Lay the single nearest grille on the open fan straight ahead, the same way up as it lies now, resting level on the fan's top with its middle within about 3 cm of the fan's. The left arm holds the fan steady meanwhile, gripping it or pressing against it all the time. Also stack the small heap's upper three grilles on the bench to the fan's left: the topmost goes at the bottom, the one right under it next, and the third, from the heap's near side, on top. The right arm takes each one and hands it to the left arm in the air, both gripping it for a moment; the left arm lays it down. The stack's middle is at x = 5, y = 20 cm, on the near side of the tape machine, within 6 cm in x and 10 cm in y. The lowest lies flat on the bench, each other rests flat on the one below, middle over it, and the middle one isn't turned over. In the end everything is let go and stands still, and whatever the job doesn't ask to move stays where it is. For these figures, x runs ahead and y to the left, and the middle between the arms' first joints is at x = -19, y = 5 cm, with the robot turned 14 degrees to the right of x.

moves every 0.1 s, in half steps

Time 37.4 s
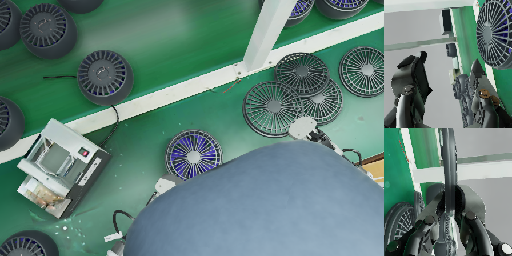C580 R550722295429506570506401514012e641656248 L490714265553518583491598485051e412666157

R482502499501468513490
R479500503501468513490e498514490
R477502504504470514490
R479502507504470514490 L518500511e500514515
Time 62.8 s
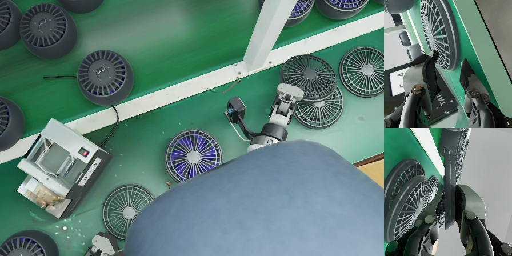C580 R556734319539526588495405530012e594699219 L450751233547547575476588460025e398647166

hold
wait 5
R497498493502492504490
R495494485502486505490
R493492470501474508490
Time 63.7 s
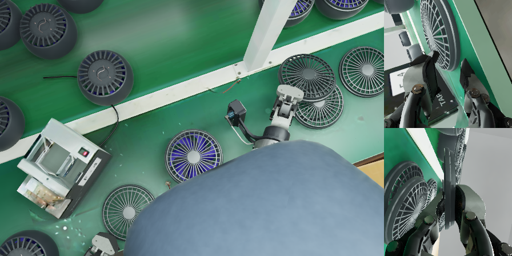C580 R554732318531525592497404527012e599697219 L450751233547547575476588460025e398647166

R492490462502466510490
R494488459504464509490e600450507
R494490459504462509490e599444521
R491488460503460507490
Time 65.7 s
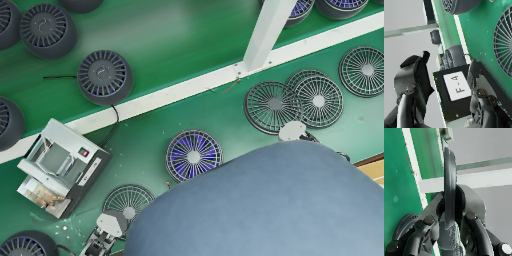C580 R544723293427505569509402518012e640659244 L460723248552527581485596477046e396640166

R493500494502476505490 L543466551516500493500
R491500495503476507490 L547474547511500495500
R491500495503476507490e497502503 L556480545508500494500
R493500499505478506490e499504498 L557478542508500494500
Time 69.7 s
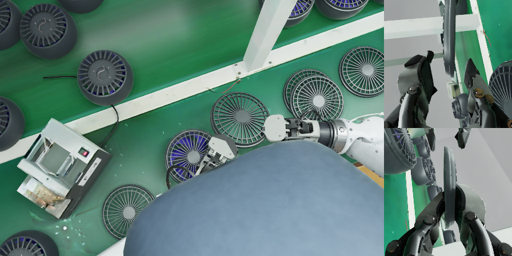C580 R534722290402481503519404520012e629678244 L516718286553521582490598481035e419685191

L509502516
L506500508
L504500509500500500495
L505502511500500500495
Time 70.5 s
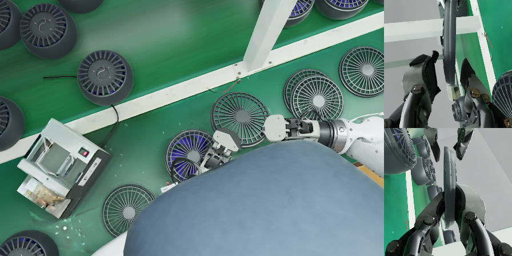C580 R534722290402481503519404520012e629678244 L518719289553522582490598481024e421687194

L501500502500500500484
L501498502502500499486
L500498500502500499488
L500498500500500500491
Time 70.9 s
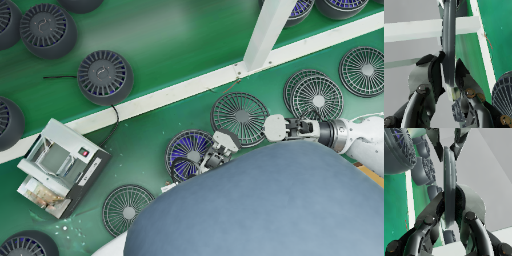C580 R534722290402481503519404520012e629678244 L518719289553521582490598481012e421687194

L500498500500500500495
L500498500500500500495
L500498500500500500495
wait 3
R500500500500500500539
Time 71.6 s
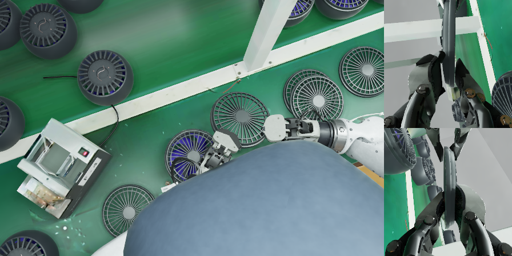C580 R534722290402481503519404520015e629678244 L519719289553522582490598481012e421687194

R500500500500500500539
R500500500500500500530
R500500500500500500511
hold
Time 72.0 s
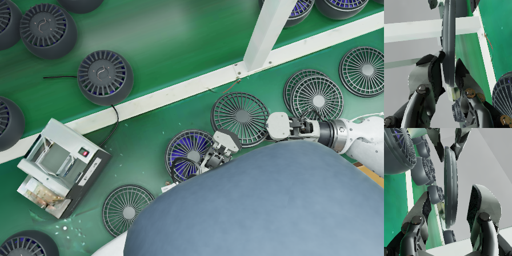C580 R534722290402481503519404520049e629678244 L519719289553522582490598481012e421687194

hold
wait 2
R518504501
R535506500
R545510502499504498500
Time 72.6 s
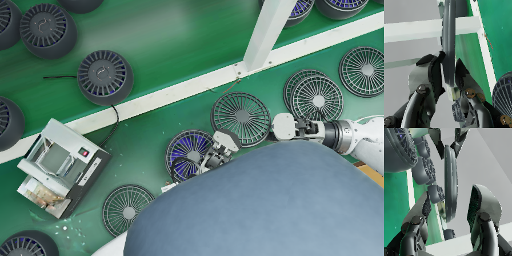C580 R537723290402480502520404520049e629678244 L519719289553522582490598481012e421687194

R547512503499506494500
R547514503498514486500 L481502487
R551514506496522482500e533454472 L462502475
R543512498496520482495e531456466 L446506463
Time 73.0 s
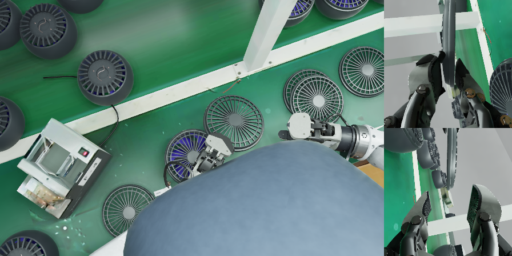C580 R547726291402490514513403520049e635670241 L513719286553521582490598481012e417684191

R539512500496520482495 L442504458
R535508500496518482500 L438506456
R534508498496516482500 L441506457
R532508499497516484500e514468463 L441508457
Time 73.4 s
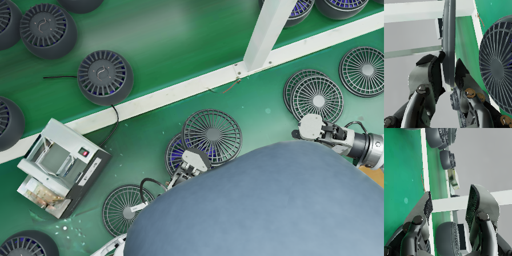C580 R554728292404503528503402521045e640661237 L501719278553521582490598481012e408675184

R532508499495518485500e509474452 L440508455497500503490
R537508503495522485495 L438508456
R535508500497520484495 L440506455
R533508500497518484500 L440508455
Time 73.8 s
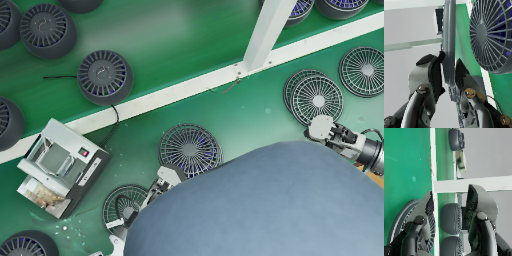C580 R561730293410515541495403523041e642656230 L488720270552522582489598481012e402664177

R531508501495518485500e502478455 L440508455
R533510500495518485500e498482448 L440508455
R535508504498522486500 L440508455
R532510503498520486494 L439510453497500503490
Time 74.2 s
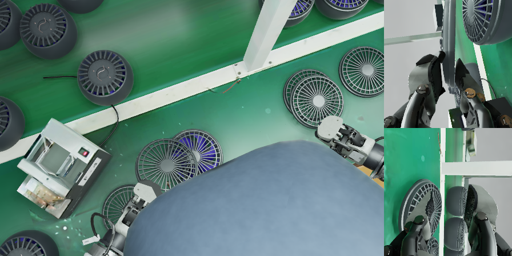C580 R568733294418526552487405527040e642651222 L476720262552522582489598481012e398654172

R532512503498520486494 L437512454
R532514503498518486500 L440512455
R533518505495518485500 L444518453
R534524507495520485500 L445524450
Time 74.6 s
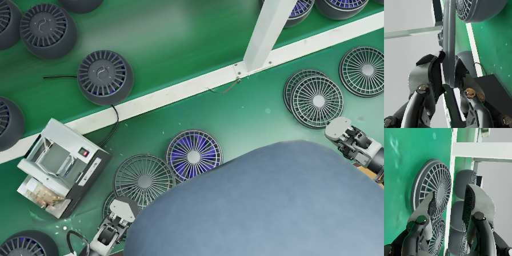C580 R575737295430536561480407531035e641649217 L465722253552522582489598481012e396645169

R527518506499516487500e489506470 L458522460
R524526505498514490495e488514473 L466528463
R525530511499514492495 L473530464
R522530510500512491500 L475532465
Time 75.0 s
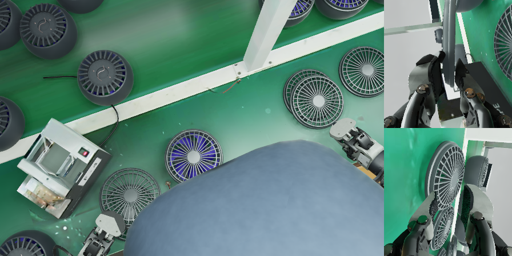C580 R580743296439542567476410535031e639651213 L457727246552523582488597481012e396643168

R511518506499508494500 L487520477
R509514505498506496500 L492518482
R510516507500506496500 L494518483
R511518506500506496500 L494518483
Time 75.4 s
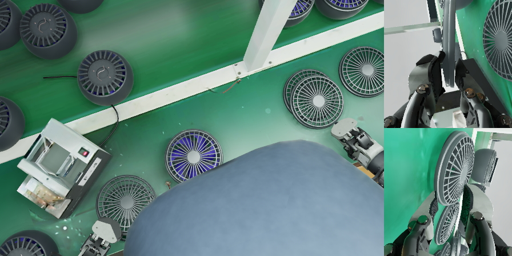C580 R583746297444545569474411537030e639653212 L455730243552523582488597480012e396644168

R508514503499506498500 L495514485
R506512504499504498500 L494512487
R506510504501504497500 L495512489
R506510504501504497500 L495512489
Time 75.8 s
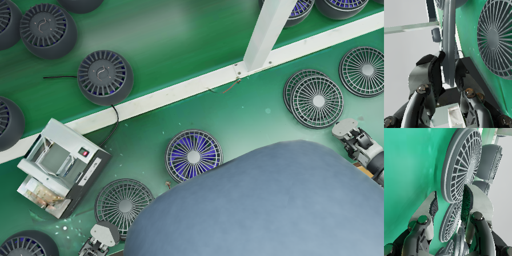C580 R584749297446546571473411538030e638654212 L454732241552523582488597480012e396645167

R505510502499504498500 L497512488
R504510505 L497510488
R502504504 L499506492
L500504496
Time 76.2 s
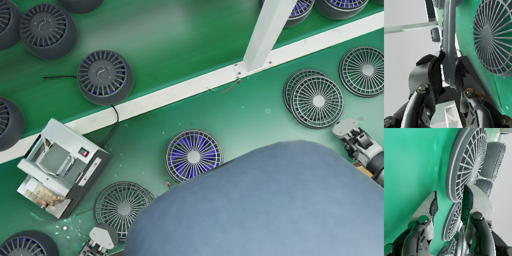C580 R585750298448547571473412538030e637655212 L453733240552523582488597480012e397645167

hold
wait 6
L502514499
L504528500
L504532500
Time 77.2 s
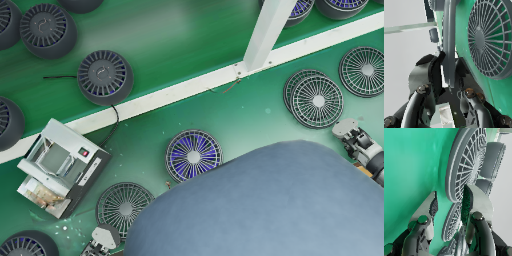C580 R585750298448547571473412538030e637656212 L454737240552523582488597480012e397649168

L504528500
R496504506 L502522499
R492506512 L502518499
R493506514 L499520498492500506515
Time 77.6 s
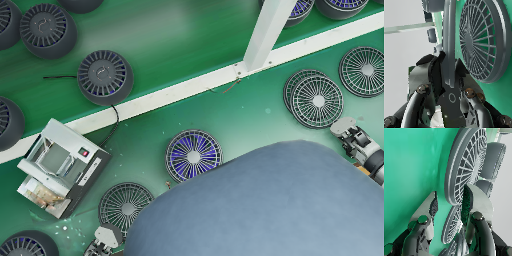C580 R584751299448547571473412538030e637657212 L454742240552525582487597479012e398652168

R493504514 L498522496483500512515
R493504514 L497518499482500513512
R491502515 L498516501483500510500
R493500514 L498516501483500510500
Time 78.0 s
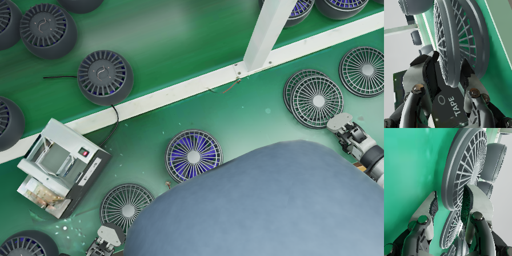C580 R582752302448547571473412538030e637659213 L454747239549540578479592466024e397649168

R493500514 L497518499482502513500
R491500513 L492506493490502507500
R491498513 L488496488
R495498509 L485498482
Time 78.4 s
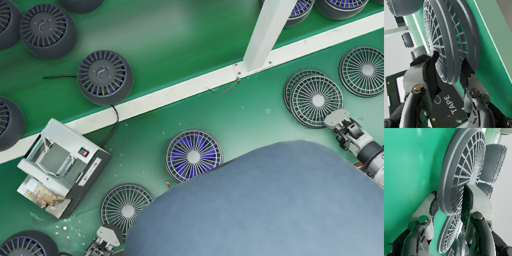C580 R581752304448547571473412538030e637660214 L453748237548546575475589461024e397646168

R498498505 L489500481
L491500484
L493500490
L492500493
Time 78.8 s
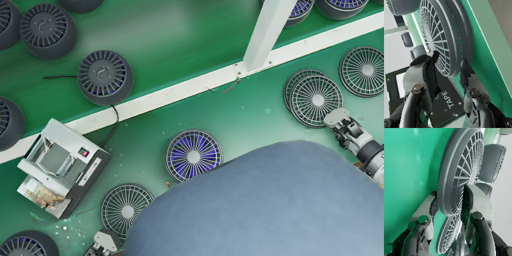C580 R581751304448547571473412538030e637660214 L451747235548546575475589461024e396645167

L493500490
L490500487
L490500487
L494500492
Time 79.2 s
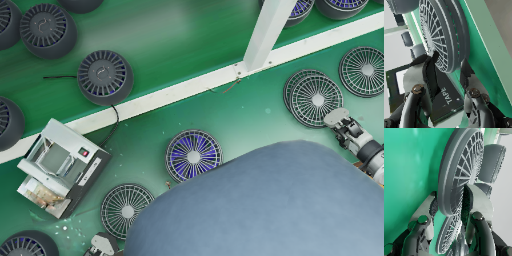C580 R581751304448547571473412538030e637660215 L450747233548546575475589461024e396644167

L498502496
hold
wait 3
R500498500499500498492
R500496500499500498492
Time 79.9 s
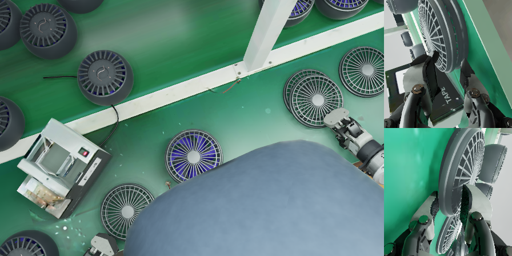C580 R580751305448547571473412539027e637660215 L450747232548547575475588461024e396644167

R500496500502500499484
R501500497500500500484
R502494499510500507484
R500486500520500515492
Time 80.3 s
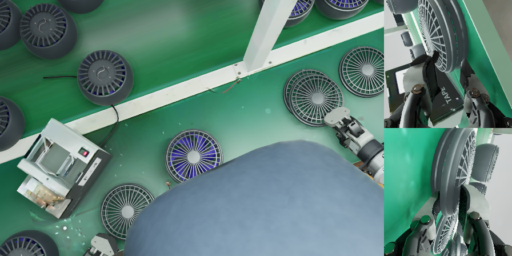C580 R580749305446541574476409533022e636661214 L450747232548547575475588461024e396644167

R503488497523502516486
R503488497523502516487
R501478497521502517488
R503470497520502515489
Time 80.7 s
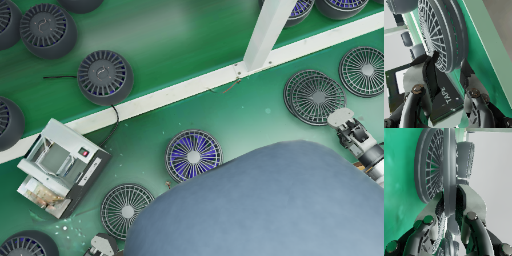C580 R580744305442521579488402517014e633666212 L450747232548547575475588461024e396644167

R503464497519500513490
R501460497519500513491
R499466498517500512495e473520470
R501476497511502510495e467522466
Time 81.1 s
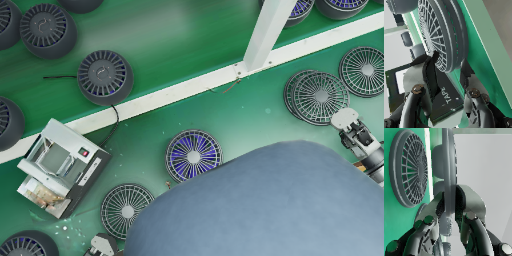C580 R580736304440506580496400505013e630668209 L450747232548547575475588461024e396644167

R508486503506504504495
R503494503
hold
hold
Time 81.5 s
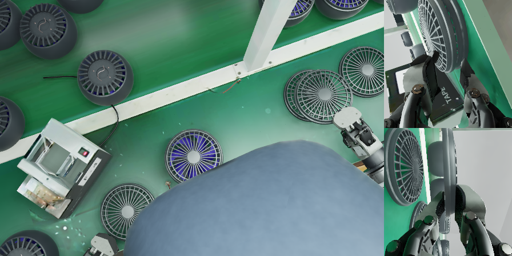C580 R580735305441504581497400503013e628669207 L450747232548547575475588461024e396643167

hold
R487492495500494504490 L500482500
R474486492499488507490 L500466500
R457478487497478508490 L502444504502500499509
R445472481496472511490e501500502 L501430508502498499509
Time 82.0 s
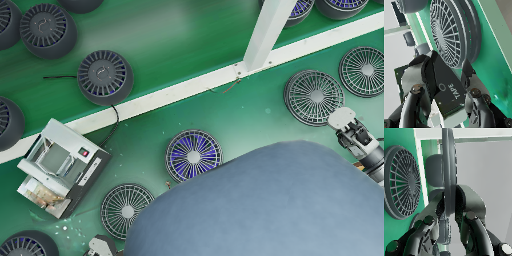C580 R574732303432502573502400505013e630668209 L450740232548547574476588460030e395638166

R460480485499480507490e488508488 L501448508502498499506
R466478493500484509490 L511452524507500497507
R454478490498476510490 L520448539513500494506
R459480492499480507490e497510508 L516456536513500494500
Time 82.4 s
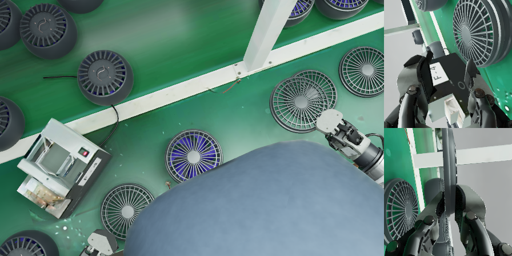C580 R566729300423499564507400507013e630669210 L452731235548543576478590463038e395632166

R462486493499482507490e490516502 L523464540514500492506
R460484494498482510490 L530464552517500490506
R458484495498480510490 L536460560519500489500
R453488493500478509490 L539464557517500490506
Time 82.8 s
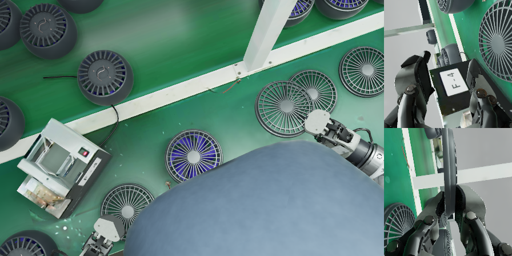C580 R558726298415496553511401510013e629672212 L458725244551532580483595473043e395636167

R450490492500476509490e492524526 L545466556516500491506
R454492495498478510490e490524522 L545470552514500492500
R455492498498482510490 L548474548512500492500
R449496494498478510490 L555480548509500496500
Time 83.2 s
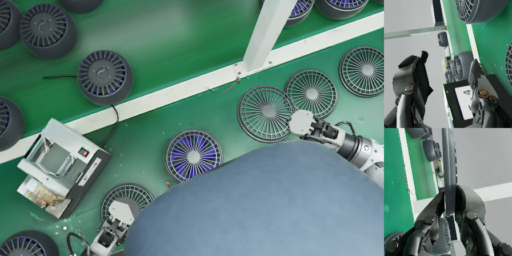C580 R547724296408490537516402514013e627677218 L468720255552522582489598481049e396645169

R452496495497478508490 L555480543509500496500
R453498499499480507490 L558484540506500495500
R450498496500480509490 L563490537
R450498496498480510490 L565488537
